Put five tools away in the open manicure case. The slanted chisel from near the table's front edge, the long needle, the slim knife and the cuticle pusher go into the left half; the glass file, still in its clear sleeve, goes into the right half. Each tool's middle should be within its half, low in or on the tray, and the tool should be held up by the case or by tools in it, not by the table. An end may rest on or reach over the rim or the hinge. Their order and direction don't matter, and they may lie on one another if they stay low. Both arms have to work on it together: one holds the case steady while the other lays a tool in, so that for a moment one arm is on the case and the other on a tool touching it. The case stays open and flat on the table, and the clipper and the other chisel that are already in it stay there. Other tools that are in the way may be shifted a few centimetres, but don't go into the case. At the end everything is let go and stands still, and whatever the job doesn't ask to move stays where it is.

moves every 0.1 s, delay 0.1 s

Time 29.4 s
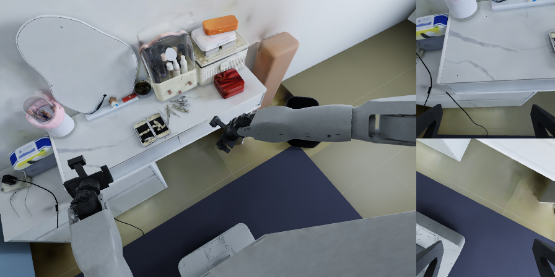C563 R518714356471594518553500585089e622610311 L391686309455564563587514548089e472652182 E472562

B519509500
B519509500
B519508500
B518508500
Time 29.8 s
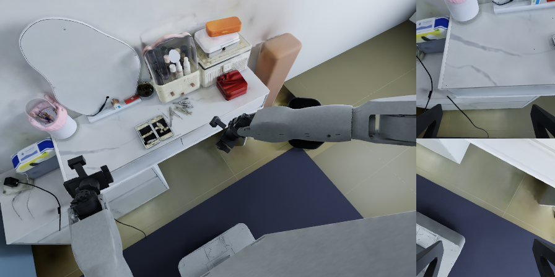C563 R513713352471594517552500585089e617609308 L387686303454564562586514549089e470652178 E472562

B518508500
B518508500
B518508500
B518508500
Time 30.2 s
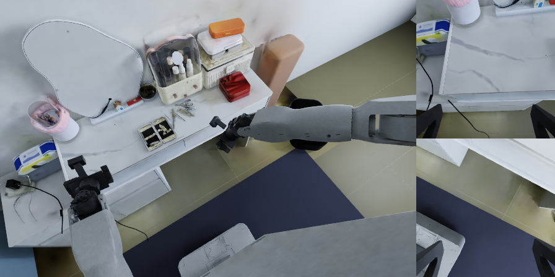C563 R515712356471594518553500585089e618608311 L388685309455564563587514548089e469650183 E472562

B518508500
B518508500
B518508500
B519508500
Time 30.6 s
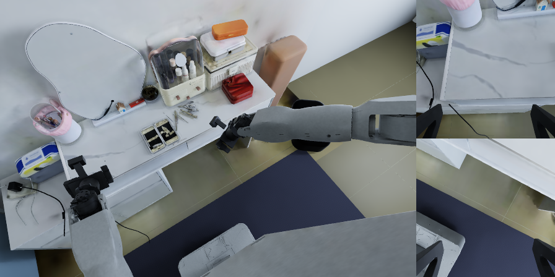C563 R518711356471594518553500585089e622607312 L391684309455564563587514548089e473649182 E472562

B519508500
B519508500
B518509500
B518509500
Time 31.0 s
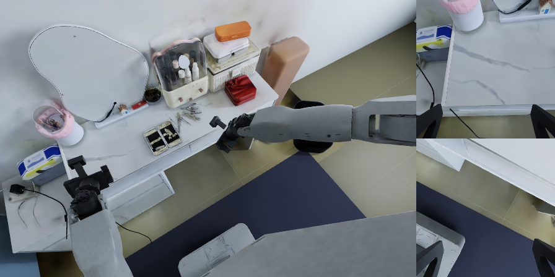C563 R518711356471594517552500586089e623607312 L392683306454564562586514549089e476649181 E472562

B518509500
B518508500
B519508500
B519508500
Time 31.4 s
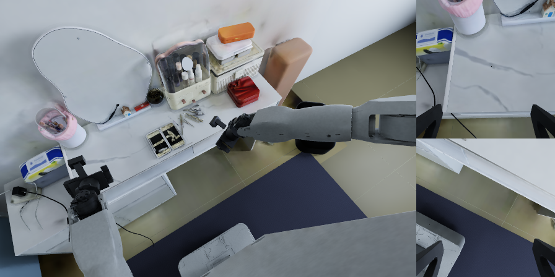C563 R517709361471594517552500585089e621605317 L391681313455564562586514549089e473647187 E472562

B518508500
B518508500
B518508500
B518508500
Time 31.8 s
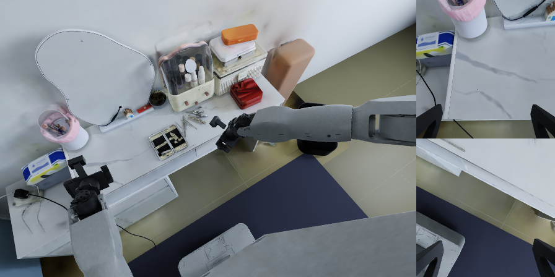C563 R520707361471594518553500585089e623603316 L393680314455564563587514548089e474646187 E472562

B519508500
B519508500
B519508500
B518508500
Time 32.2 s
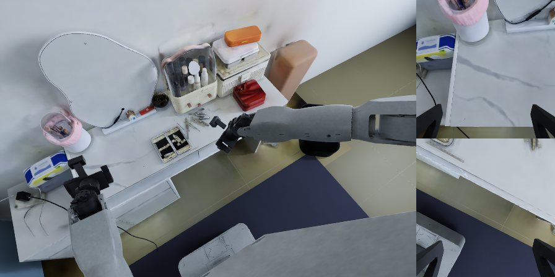C563 R518712357471594518554500584089e621608311 L390685311456564563587514547089e471650183 E472562

B518508500
B518509500
B518509500
B518509500
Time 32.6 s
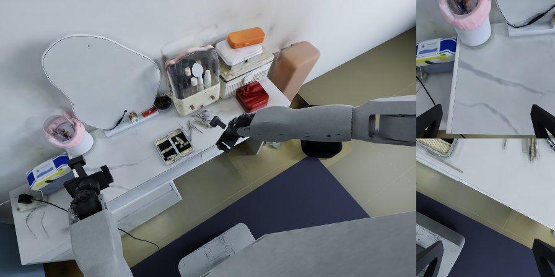C563 R519712353471594518553500585089e622608308 L392684306455564563587514548089e473650179 E472562

B518508500
B518508500
B519508500
B519508500
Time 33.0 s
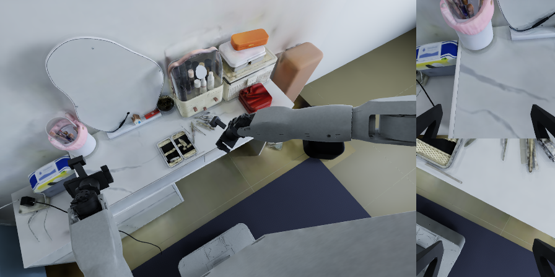C563 R516711356471594518553500585089e620607312 L389683309455564563587514548089e471649183 E472562

B519508500
B518508500
B518508500
B518508500
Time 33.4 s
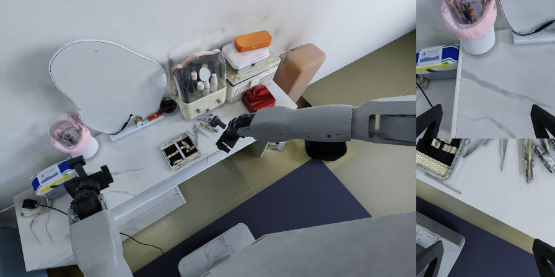C563 R516712355471594517553500585089e620608311 L390684308455564563586514548089e472650181 E472562

B518508500
B518508500
B518508500
B518508500
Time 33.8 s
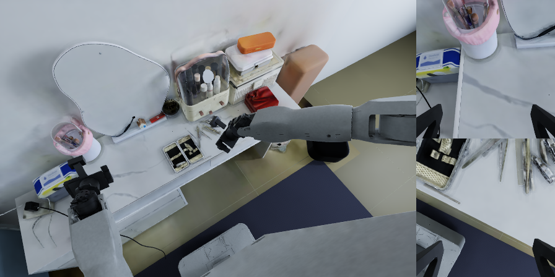C562 R521712364471594517552500585089e626608320 L395685315454564562586514549089e478650189 E472562

B519508500
B519509500
B519509500
B518509500
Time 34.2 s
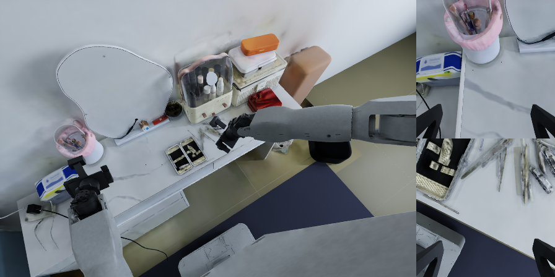C562 R516710360471594518553500585089e620607316 L389683313455564563587514548089e471649186 E472562

B518508500
B518508500
B518508500
B518508500
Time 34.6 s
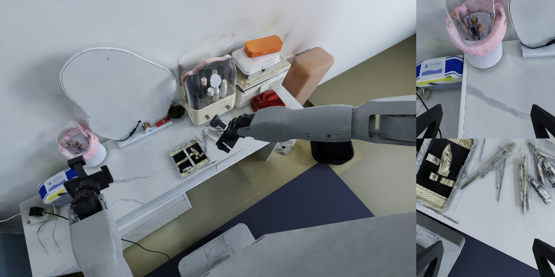C562 R520711355471594517553500585089e624608311 L393684307455564563586514548089e475650181 E472562

B519508500
B519508500
B519508500
B518508500
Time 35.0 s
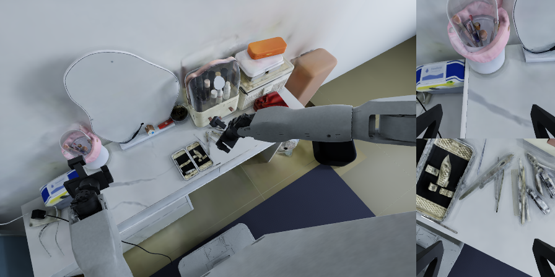C563 R517712358471594517552500586089e622608314 L391685309454564562586514549089e475650183 E472562

B518508500
B518508501
B514506501
B509505500
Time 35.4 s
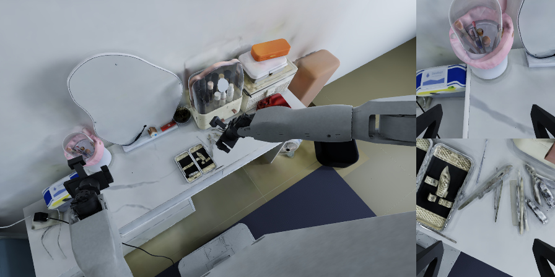C563 R517713355471594517552500585089e621609311 L390685307455564562586514549089e473651181 E472562

B505503500
hold
hold
hold
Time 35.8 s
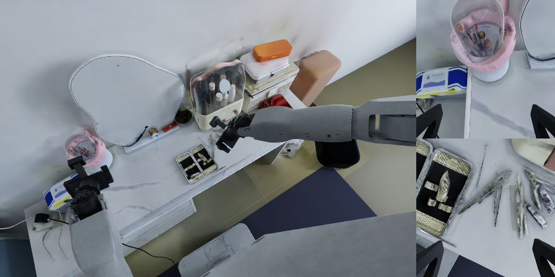C563 R518713355471594517552500585089e622608311 L391685307455564562586514549089e474651180 E472562

hold
R500500498500497499500 L508502500501502500500
R500501496500495498500 L516506500501505499500
R499504492500489496489 L536516499501511498484
R498506489500484494489 L549524498502515498484
R497506489500482494486 L555528495502516497481
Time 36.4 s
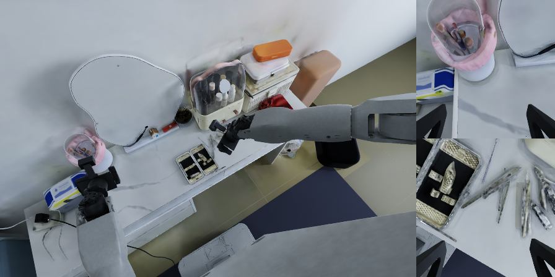C562 R519711356474596513539498592078e620603318 L404684315465561571592511537072e474646181 E472562

R494505490500481495492e486487518 L556530494502516497489
R493505489501481494487e484487519 L556529495503517498482
R493503492501481494491 L556529495502517498488
R491502493501481495486 L555529494502517498482
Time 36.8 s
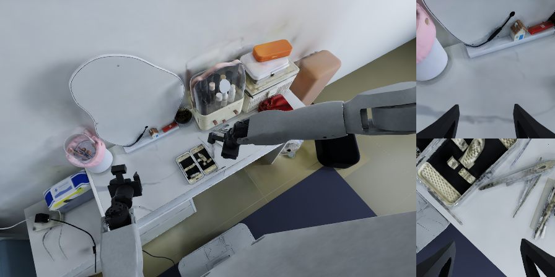C562 R519716349481598505512497599060e615599323 L428695315486559580599505513048e474644172 E472562

R492503492501481495491 L554528496502517498488
R494505490501481494487 L555528496502517498482
R493505488500481494491e486503503 L555527497503516498489
R492505488500481495486e487507500 L554527497503517498482
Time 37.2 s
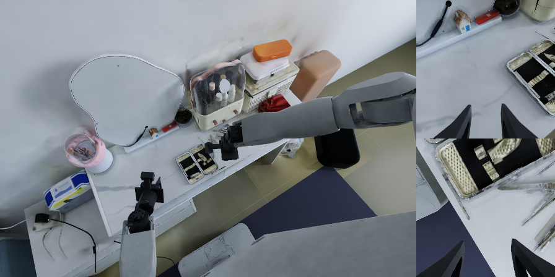C562 R518718345488599501484497599042e609598327 L452706315508554583599502489024e473644169 E472562

R494509485500481495491 L554528497502517497488
R499512480499481493488 L549529501502515498488
R495508485500482494492 L545528507503514499495
R490507492501485497491e487510497 L532528513502509499493
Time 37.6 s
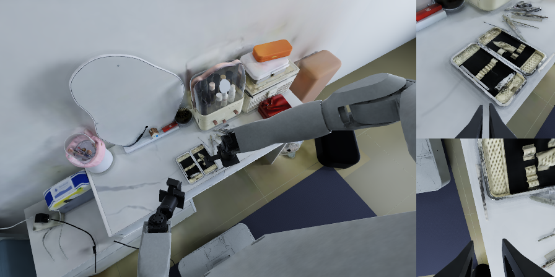C562 R520723337497600498462500592026e604599328 L472717313527552581595500469004e473644171 E472562

R489507498501488498495e491515492 L522526518501505499500
R497512496500493499500 L512517517
R506516486498497497500 L505509514
R503512492 L502502507
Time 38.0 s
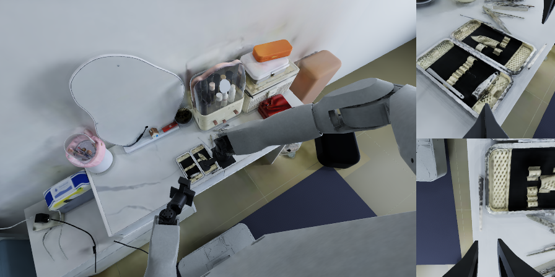C562 R517727336500600499449501586019e600603326 L480727319533550580593499462000e474646181 E472562

R498509499e502517485 L501501502
R497509501e503519482
R500512498e502517483
R508516487
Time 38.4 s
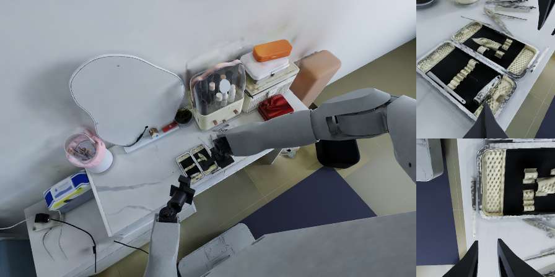C562 R515729340499600502449498586019e600608323 L480727320533550580593499462000e474646182 E472562

R505512488
R499505497
R496501502e500507492
R496499502e501506493
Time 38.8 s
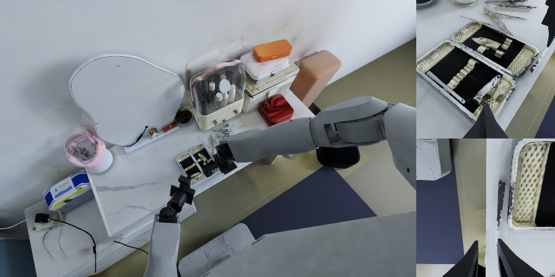C562 R517733337501600500449501586019e600611320 L480727320533550580593499462000e474646182 E472562

R499501497
R503504492
R501501495
R498499499
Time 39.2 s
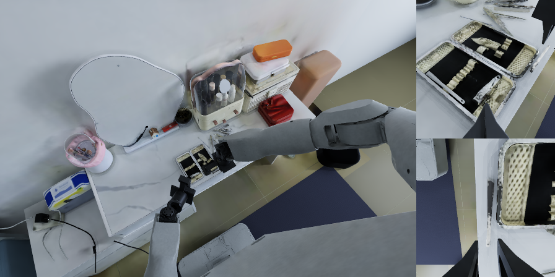C562 R517733336501600500449500586019e600612319 L480727320533550580593499462000e474646182 E472562

R499499499
hold
hold
hold
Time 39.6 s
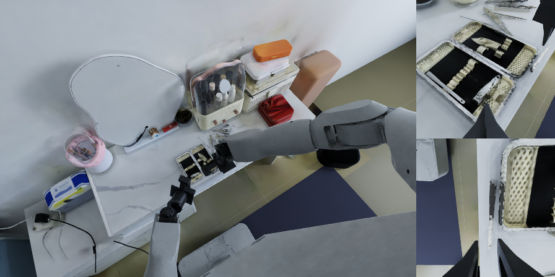C562 R517733336501600500448501586019e600612319 L480727320533550580593499462000e474646182 E472562

L500502500
L499505500
L499504500
L498503502
L498503503
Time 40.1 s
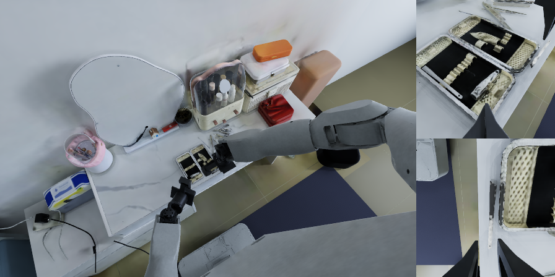C562 R517733336501600500448501586019e600612319 L480730319533550580592499462000e474646183 E472562

L499503502
L499502502
L499502501
L498502502
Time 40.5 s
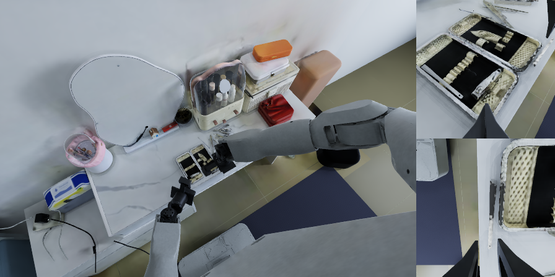C562 R517733336501600500448501586019e600612319 L480732319533550580593499462000e474646185 E472562

L499502502
L499502501
L500501501
L500501501
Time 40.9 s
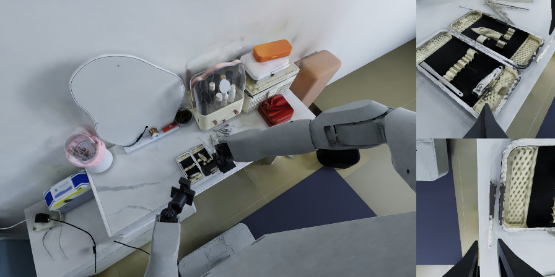C562 R517733336501600500448501586019e600612319 L480733319533550580593499462000e474646186 E472562

L499502501
L499503501
L500500500
L500500500500500500500
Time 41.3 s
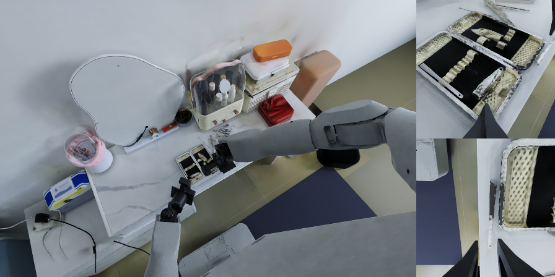C562 R517733336501600500448501586019e600612319 L480733320533549580592500462000e474646187 E472562

hold
hold
R500501502500502500500
R500503504500504500500
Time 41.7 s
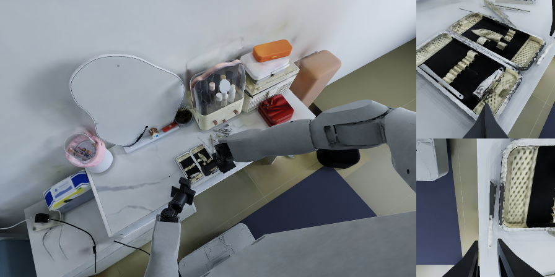C562 R517733336501600500449501586019e600612318 L480734320533549581592500462000e474646187 E472562

R500503503500503500500
R500504499
R499505498
R500505499
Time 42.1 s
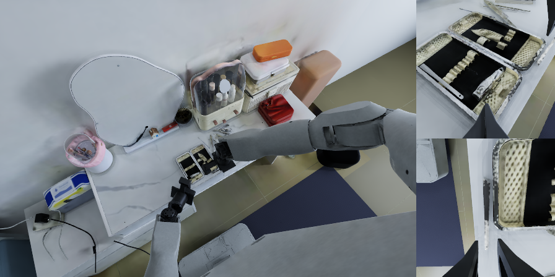C562 R517735337501600499451501587019e600613318 L480734320533549581592500462000e474646187 E472562

R499504499
R499503499e500505494
R499503499e500505494
R501505497
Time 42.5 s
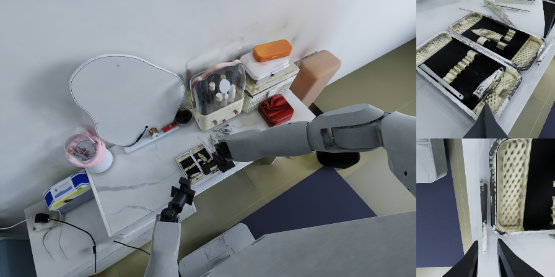C562 R516736338500600500452500588019e599615317 L480734320533549581592500462000e474646187 E472562

R501505497
R500504498
R499503499
R500503499
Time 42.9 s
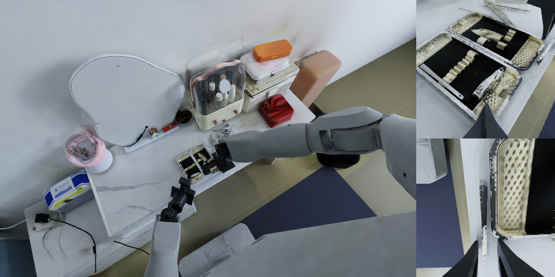C562 R516738338501600499452501588019e598616316 L480734320533549581592500462000e474646187 E472562

R500500500
hold
hold
hold
R500502500500500500481
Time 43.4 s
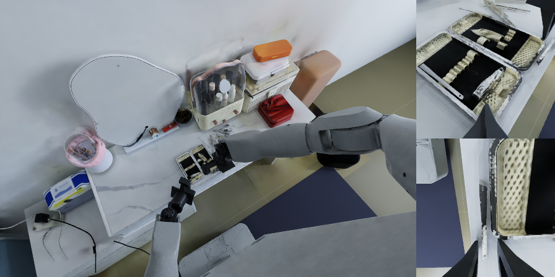C562 R516738338501600499452501588019e598616316 L480734320533549581592500462000e474646187 E472562

R500503500500500500481
R498504503502499501494
R498504504503499501500
R498504505503499501500
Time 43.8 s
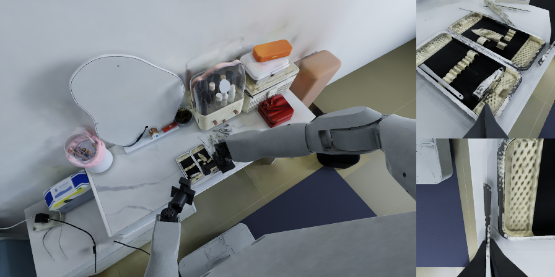C562 R517738337502600496453504588004e598616316 L480734320533549581592500462000e474646187 E472562

R498504505503499501500
R498504504503499501497
R498504505503499501497
R498504505503499501497
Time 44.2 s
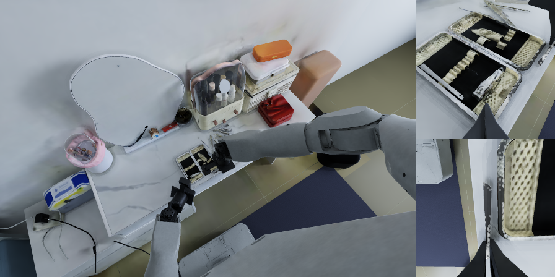C562 R517738337502600496453505588004e598616316 L480734320533549581592500462000e474646187 E472562

R498504505503499502497
R498504505504499502497
R498504504504499502497
R498501504504499502497
R498499504504499501497
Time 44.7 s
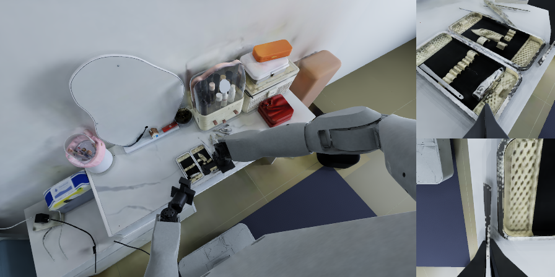C562 R517738337502600496453505588004e598616316 L480734320533549581592500462000e474646187 E472562

R499492503503499501497
R498484502
R492478500501508500497
R488476503501516499497
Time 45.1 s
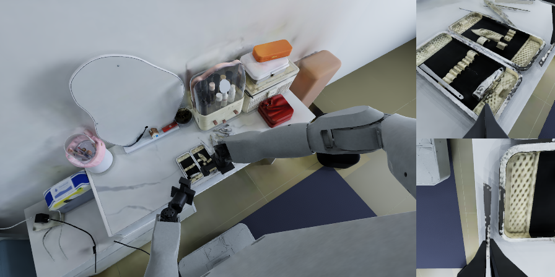C562 R516734335502600498455503589004e599616315 L480734320533549581592500462000e474646187 E472562

R483485502501521500497
R482495497500523500497
R483504491498525499497
R484507485497525499497
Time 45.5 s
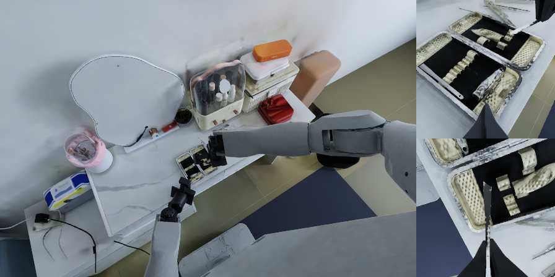C562 R508728340500600501483499599004e598617314 L480734320533549581592500462000e474646187 E472562

R482506487498524499497
R480498498499528498497e470472538
R473489520504535498497e466476533
R471489519503540497497e467486521
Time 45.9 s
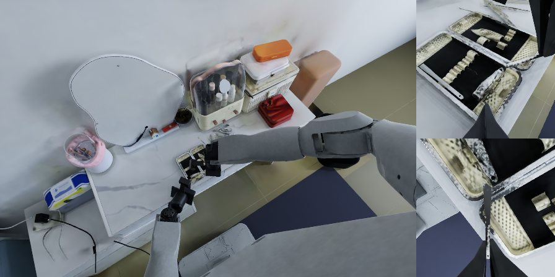C562 R503731334499600497509503600004e592618315 L480734320533549581592500462000e474646187 E472562

R472494508501543496497e469499506
R471498498499545496497e470509495
R473500493498545495497e471515488
R472500493498546495497e471517485
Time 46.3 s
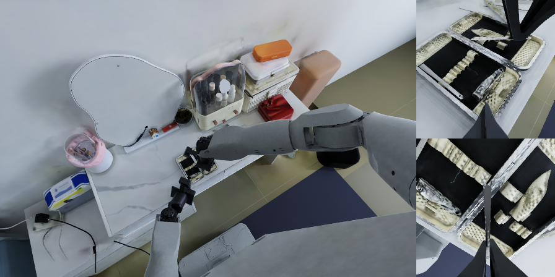C562 R496730337499600500542501591004e585617317 L480734320533549581592500462000e474646187 E472562

R469499494498545496497e469517484
R467500491497543497497e467515484
R456505489497532498497e454512486
R445508489497521499497e442508488
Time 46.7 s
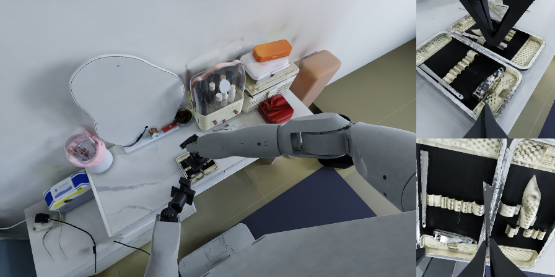C562 R486730337502600499579499562004e574621313 L480734320533549581592500462000e474646187 E472562

R453510492499509500497e448503492
R466510495e460499495
R482506501
R496504504
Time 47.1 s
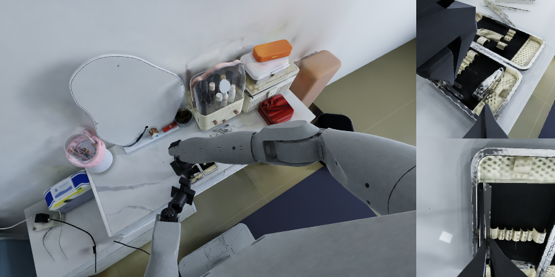C562 R471735332501600497583501556004e560623310 L480734320533549581592500462000e474646187 E472562

R502503504
R500503502e495493506
R502503502e496493506
R502501504
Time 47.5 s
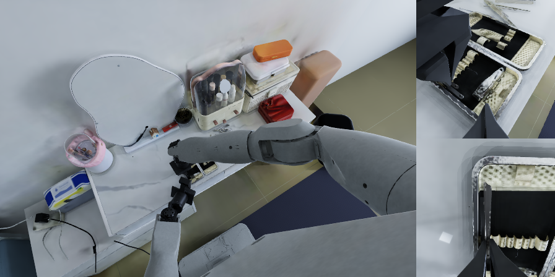C562 R471736334502600497583500556004e558622311 L480734320533549581592500462000e474646187 E472562

R503501502
R502501500
hold
hold
R502500500
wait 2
R501500499500500500514
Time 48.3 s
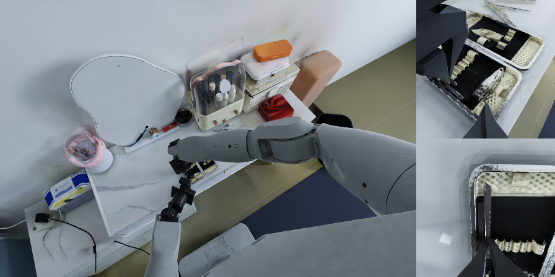C562 R472736335501600498583500555004e558621312 L480734320533549581592500462000e474646187 E472562

R501499499500500500508
R500499499499500500505
R497499498
R498493499e503493508
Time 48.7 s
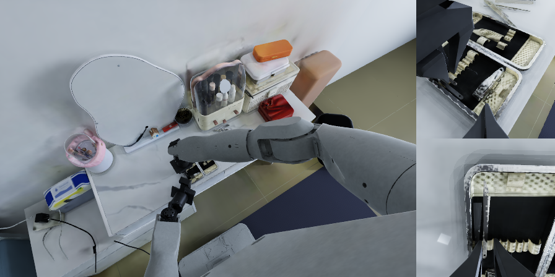C562 R472736335502600498583499555012e558621312 L480734320533549581592500462000e474646187 E472562

R502488501e508491511
R508474507500499501500
R515463517502498501500
R532473533504493504500
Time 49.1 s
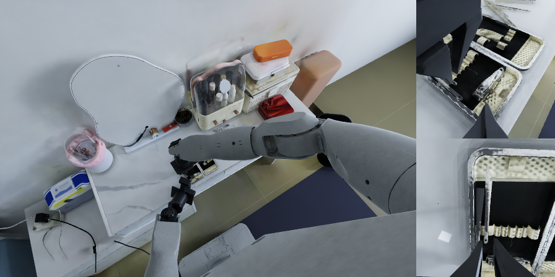C562 R474731333502600497582500557012e563619315 L480734320533549581592500462000e474646187 E472562

R543485548506489506500
R556495553508488504500
R558497550508488504500
R553496545507487505495
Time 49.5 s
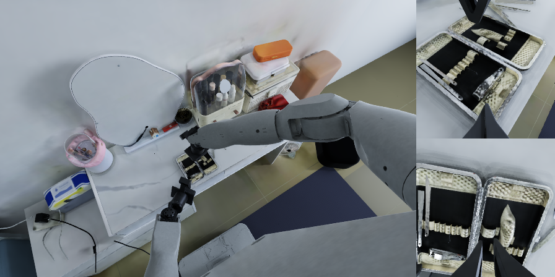C562 R490727350493600505572502569012e579611324 L480734320533549581592500462000e474646187 E472562

R549494546506488505495
R542495544506490505494e533489502
R535496541506492504500e527496496
R524503524503497502500
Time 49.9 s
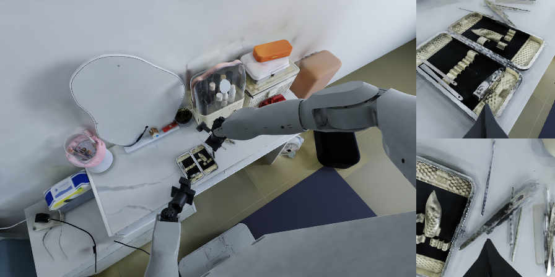C562 R508725369483598512557500582000e593605327 L480734320533549581592500462000e474646187 E472562

R517512504
R503511497
R494508499e495510492
R492507500e494511491
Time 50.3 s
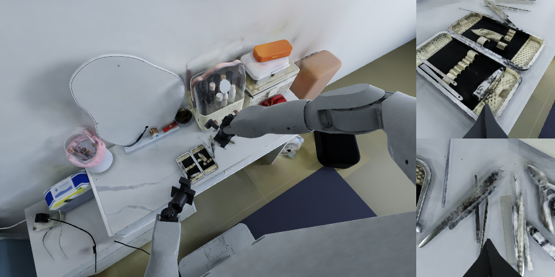C562 R515731370485598511557500582000e595606325 L480734320533549581592500462000e474646187 E472562

R496508499
R499509496
R498506498
R495502501
